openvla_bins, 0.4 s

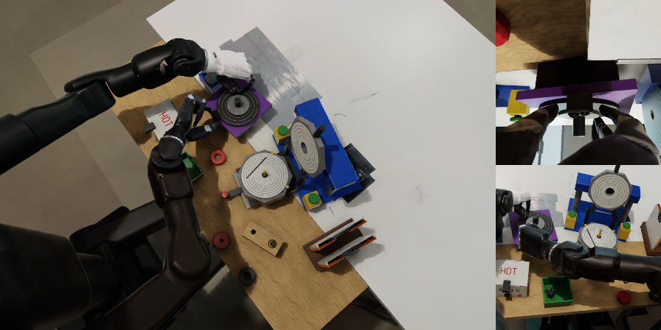R -95 -130 909, 63 -13 77, -48 -84 25, 39, tips -19 79 182, -19 135 191, -27 87 128, -44 92 126, -64 97 121. L -8 -206 941, 16 49 86, 94 -35 2, 0, tips -2 112 160, -3 141 166, 13 111 115, 30 104 112, 46 110 111. Camera 917, -1 -27 -96

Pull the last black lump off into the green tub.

134 127 134 128 128 128 113 128 128 128 128 128 128 128 128 128 128 128 128 128 128 128 128 129 128 129 128 128 0 128 128 128 128 128 128 128 128 128 128 128 128 128 128 128
